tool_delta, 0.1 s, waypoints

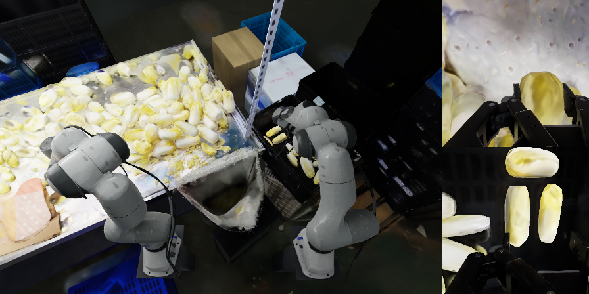R 376 1286 859, -15 96 22, -53 -27 80, 72. L -702 1130 484, 2 100 0, -55 1 -84, 47. Camera 1228, -2 87 50, 100 3 0

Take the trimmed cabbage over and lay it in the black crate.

R547494457500500500499 L537464481506504510460
